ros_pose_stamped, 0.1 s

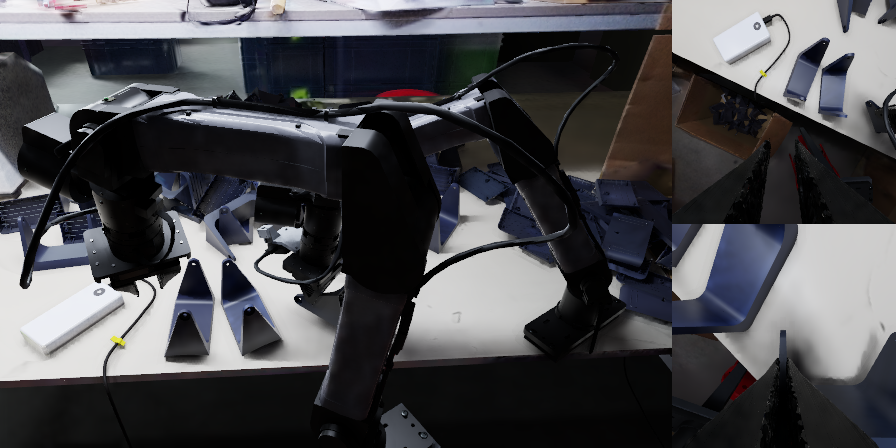R 258 143 67, 9 10 -99, 40 -91 -6, 8. L 251 383 218, 34 0 -94, -9 -100 -3, 28. Camera -252 432 616, 69 -46 -57, -55 -83 0
right_pose: {position: {x: 0.2576, y: 0.1427, z: 0.0670}, orientation: {x: -0.976, y: -0.205, z: -0.053, w: 0.042}}
right_gripper: {position: 0.0084}
left_pose: {position: {x: 0.2511, y: 0.3829, z: 0.2184}, orientation: {x: -0.984, y: 0.048, z: -0.174, w: 0.006}}
left_gripper: {position: 0.0285}

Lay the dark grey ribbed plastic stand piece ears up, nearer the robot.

right_pose: {position: {x: 0.2716, y: 0.1824, z: 0.1231}, orientation: {x: -0.934, y: -0.274, z: -0.184, w: 0.136}}
right_gripper: {position: 0.0000}
left_pose: {position: {x: 0.2512, y: 0.3826, z: 0.2185}, orientation: {x: -0.983, y: 0.048, z: -0.174, w: 0.005}}
left_gripper: {position: 0.0276}
